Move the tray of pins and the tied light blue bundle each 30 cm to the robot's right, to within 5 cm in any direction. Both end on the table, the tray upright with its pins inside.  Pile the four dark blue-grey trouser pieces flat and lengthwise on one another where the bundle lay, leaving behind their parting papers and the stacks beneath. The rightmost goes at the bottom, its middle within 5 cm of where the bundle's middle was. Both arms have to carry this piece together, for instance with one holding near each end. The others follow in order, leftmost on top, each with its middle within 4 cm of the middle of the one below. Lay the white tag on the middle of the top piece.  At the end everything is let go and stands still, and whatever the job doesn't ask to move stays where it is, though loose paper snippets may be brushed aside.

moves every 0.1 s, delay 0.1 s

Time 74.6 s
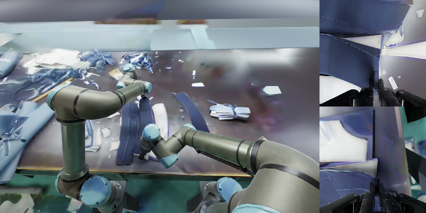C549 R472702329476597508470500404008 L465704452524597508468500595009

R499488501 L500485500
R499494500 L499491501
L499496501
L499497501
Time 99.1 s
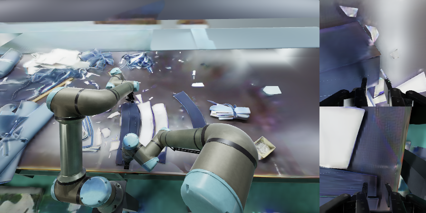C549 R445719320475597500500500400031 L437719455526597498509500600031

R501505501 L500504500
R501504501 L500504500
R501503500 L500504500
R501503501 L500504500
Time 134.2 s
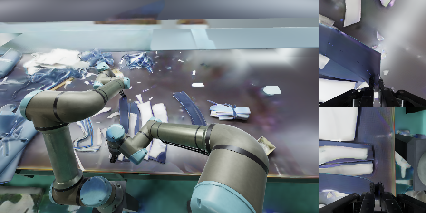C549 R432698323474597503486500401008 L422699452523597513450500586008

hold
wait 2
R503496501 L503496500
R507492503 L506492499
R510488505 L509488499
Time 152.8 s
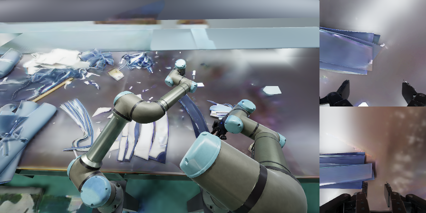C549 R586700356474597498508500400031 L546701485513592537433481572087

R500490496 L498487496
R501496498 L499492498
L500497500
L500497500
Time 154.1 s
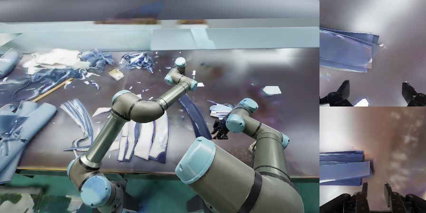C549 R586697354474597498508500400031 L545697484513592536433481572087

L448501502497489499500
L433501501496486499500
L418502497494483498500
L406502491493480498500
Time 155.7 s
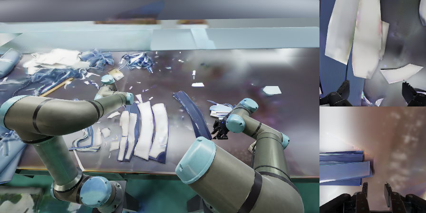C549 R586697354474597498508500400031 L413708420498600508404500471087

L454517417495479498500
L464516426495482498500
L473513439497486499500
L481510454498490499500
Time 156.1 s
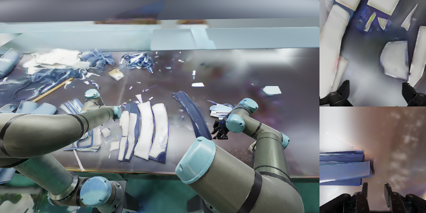C549 R586697354474597498508500400031 L397714390499600502415500448087

L489506472499494499500
L496504488499497500500
L499502497
hold
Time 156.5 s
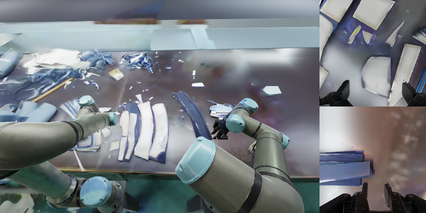C549 R586697354474597498508500400031 L393716380500600500419500442087

hold
hold
L500505499
L500509500
L500512500
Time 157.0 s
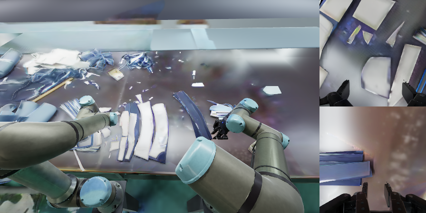C549 R586697354474597498508500400031 L393717380499600500419500441087

L500511501
L500510500
L500509500
L500508500
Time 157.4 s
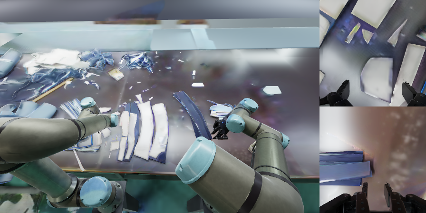C549 R586697354474597498508500400031 L393721381499600500419500441087

L500507500
L500507500
L500507500
L500506500
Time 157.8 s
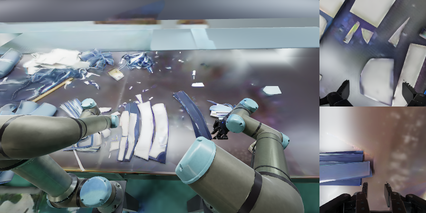C549 R586697354474597498508500400031 L393723380499600500419500441087

L500505500
L500504500
L500504500
L500504500
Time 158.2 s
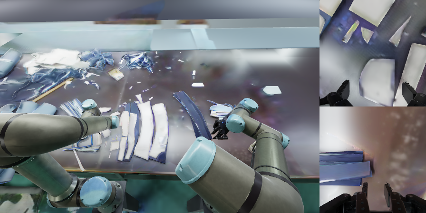C549 R586697354474597498508500400031 L393725381499600500419500441087

L500504500
L500504500
L500504500
L500504500
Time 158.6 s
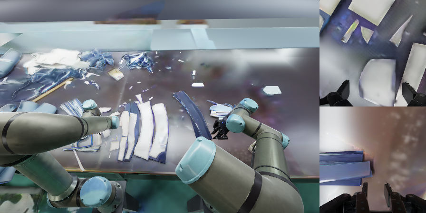C549 R586697354474597498508500400031 L393726381499600500419500441087

L500503500
L500503500
L500503500
L500504500
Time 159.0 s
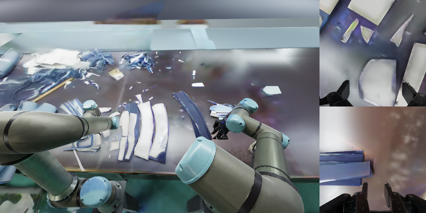C549 R586697354474597498508500400031 L393727381499600500419500441087

L500504500
L500503500
hold
hold
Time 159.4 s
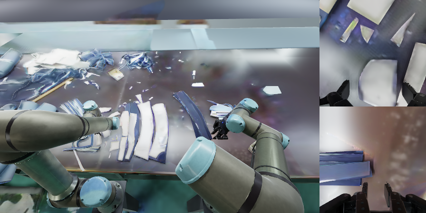C549 R586697354474597498508500400031 L393728381499600500419500441087

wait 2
L500501500500501500470
L500500500500501500470
L500500500500501500471
L500500500500500500487
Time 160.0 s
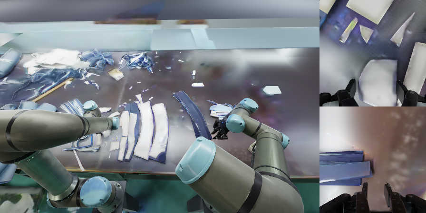C549 R586697354474597498508500400031 L393728381499600500418500442064

hold
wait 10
L500494500
L500488500
L500482500
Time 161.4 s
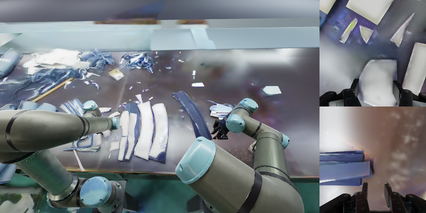C549 R586697354474597498508500400031 L393727380499600500418499442059

L500482501
L500482501
L500482501
L500482501
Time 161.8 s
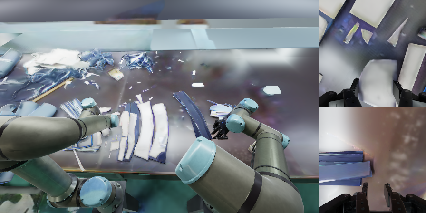C549 R586697354474597498508500400031 L393721380500600500418499442059

L500483501
L500490501
L500495501
hold
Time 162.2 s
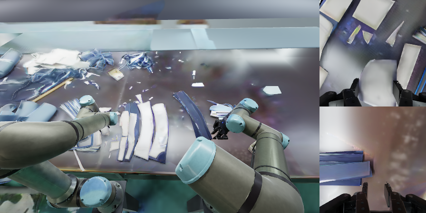C549 R586697354474597498508500400031 L393717381499600500418500442059

hold
L503498504
L510497515
L523495532500502500500
L537493549500503500500
L553491562500504500500
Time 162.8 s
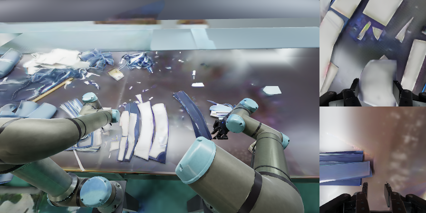C549 R586697354474597498508500400031 L398715388500600500418500443059

L569491571500504500500
L586491575499506500500
L602492575499506500500
L618494570500506500500
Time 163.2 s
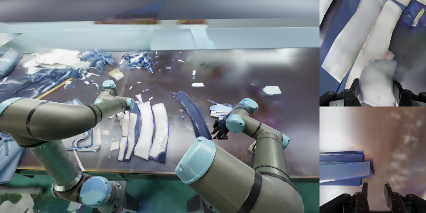C549 R586697354474597498508500400031 L424712414500600500414500448059

L632497562500506500500
L643499551500507500500
L649502537500507500500
L653505521500507500500
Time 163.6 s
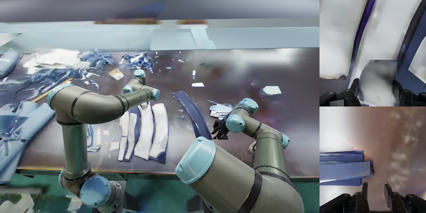C549 R586697354474597498508500400031 L472710436500600500410500456059

L651507506500507500500
L645508493499506500500
L634510482500506500500
L621511473500505500500
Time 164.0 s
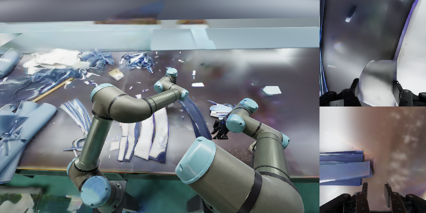C549 R586697354474597498508500400031 L526712439500600500407500463059

L603511469500505500500
L583509470499503500500
L560507475500502500500
L536505483
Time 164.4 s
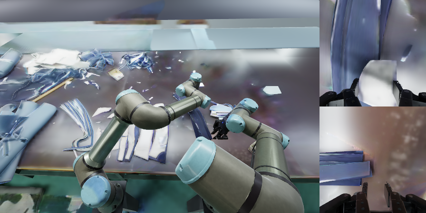C549 R586697354474597498508500400031 L562716429500600500405500468059

L515503492
L504502498
hold
hold
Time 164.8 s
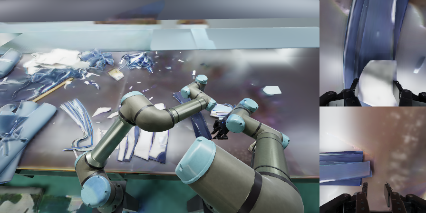C549 R586697354474597498508500400031 L569716426500600500405500469059

hold
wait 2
L500506500
L500512500
L500516500
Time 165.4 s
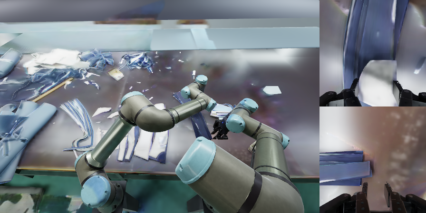C549 R586697354474597498508500400031 L569718426500600500405500469059

L500516500
L500511500
L500506500500501500521
L500501500500501500521
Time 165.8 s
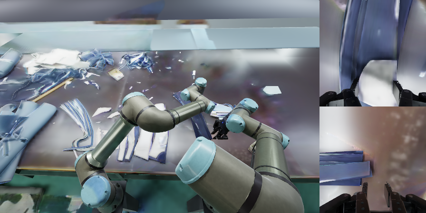C549 R586697354474597498508500400031 L569722426500600500405500469059

L500500500500501500521
L500500500499500500507
hold
hold
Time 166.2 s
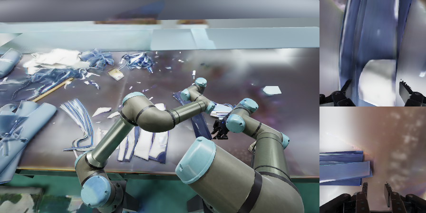C549 R586697354474597498508500400031 L569722426500600500405500470080

hold
hold
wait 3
L500494500
L500488500
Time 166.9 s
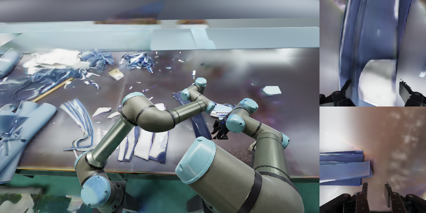C549 R586697354474597498508500400031 L569723426500600500405500470080

L500483500
L501480500
L501480500
L501480500
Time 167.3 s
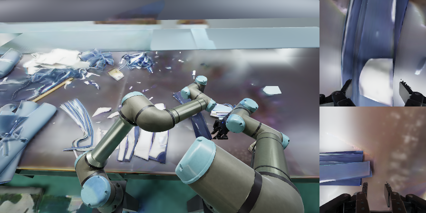C549 R586697354474597498508500400031 L568718426500600499405500470080

L501480500
L501483500
L501489500
L501494500
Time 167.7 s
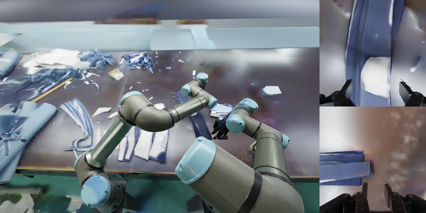C549 R586697354474597498508500400031 L569712426500600499405500470080

L501497500
L501497500
L501498500
hold
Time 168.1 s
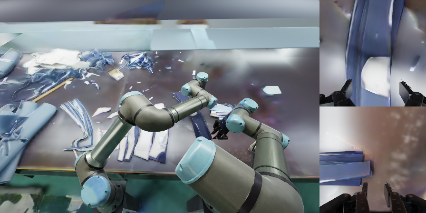C549 R586697354474597498508500400031 L569712426500600499405500470080

hold
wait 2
L496496499
L483486497
L465472494
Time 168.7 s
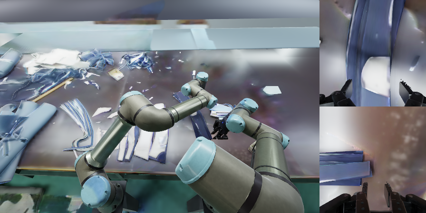C549 R586697354474597498508500400031 L568710426500600500405500470080

L445460490
L429453483
L416451475
L408454468
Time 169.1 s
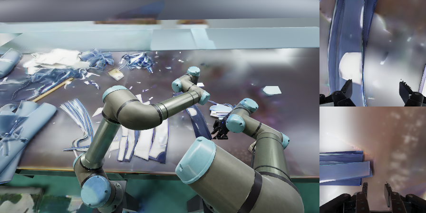C549 R586697354474597498508500400031 L548696421500600499405500470080

L405460462
L407469458
L414478457
L426486460
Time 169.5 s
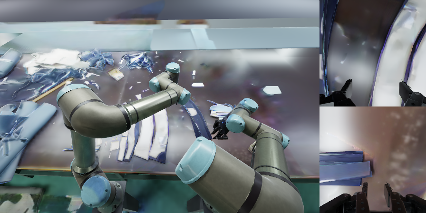C549 R586697354474597498508500400031 L514682407500600500405500470080

L442492467
L464497478
L484500490
L496501498
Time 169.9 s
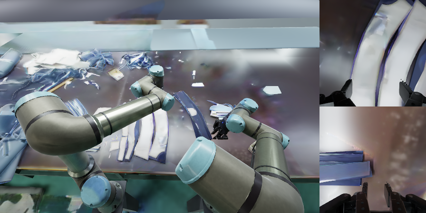C549 R586697354474597498508500400031 L496678396500600500405500470080

hold
hold
hold
hold
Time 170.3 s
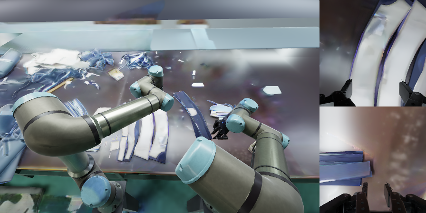C549 R586697354474597498508500400031 L495678395500600500405500470080

hold
hold
hold
hold
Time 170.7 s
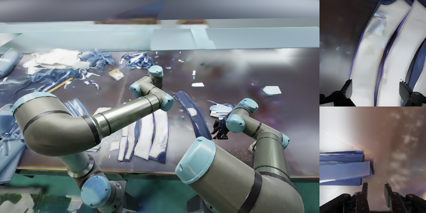C549 R586697354474597498508500400031 L495678395500600500405500470080

hold
hold
hold
hold
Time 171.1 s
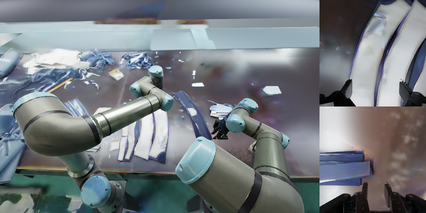C549 R586697354474597498508500400031 L495679395500600500405500470080

done
